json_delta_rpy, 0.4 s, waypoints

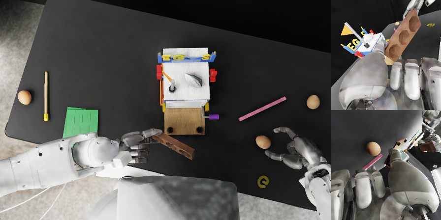R 358 -311 65, 2 61 -79, -96 24 16, 71, tips -57 -55 200, -55 -142 201, -24 -78 96, -5 -82 91, 16 -87 80. L 282 76 150, 42 -91 -2, -34 -14 -93, 52, tips -50 65 199, -50 128 200, -25 77 99, -5 79 94, 14 83 85. Camera 245 48 1012, 15 4 -99, 24 -97 0

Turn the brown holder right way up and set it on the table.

{"right": {"position": {"x": -0.1, "y": 0.1, "z": 0.0}, "rotation": {"roll": 0.0, "pitch": 0.0, "yaw": -0.1}, "grip": 0.79, "thumb": {"thumb_x": 0.1, "thumb_y": -0.2, "thumb_z": 0.0}, "index": {"index_x": 0.2, "index_y": 0.4, "index_z": 0.0}}, "left": {"position": {"x": -8.6, "y": 10.7, "z": -2.9}, "rotation": {"roll": -1.1, "pitch": 7.8, "yaw": 1.4}, "grip": 0.32, "thumb": {"thumb_x": 0.1, "thumb_y": 0.1, "thumb_z": 0.0}, "index": {"index_x": 0.1, "index_y": -0.2, "index_z": 0.0}}}
